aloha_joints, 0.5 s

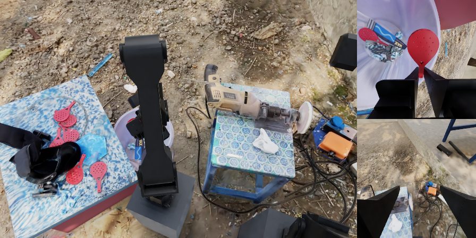R joints 1 70 73 -44 1 -1, 351 -168 279, 76 0 -65, 1 -100 2, 86. L joints 29 125 25 42 -15 -116, 252 358 -121, 32 47 -82, 42 71 57, 8. Camera -131 70 639, 48 19 -86, 38 -93 0
[0.502, 2.185, 0.434, 0.728, -0.267, -2.026, 0.09, 0.021, 1.213, 1.273, -0.767, 0.018, -0.016, 1.00]

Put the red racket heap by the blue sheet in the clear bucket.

[0.566, 2.696, 0.602, 1.118, -0.337, -1.836, 0.00, 0.021, 1.213, 1.273, -0.767, 0.018, -0.016, 1.00]
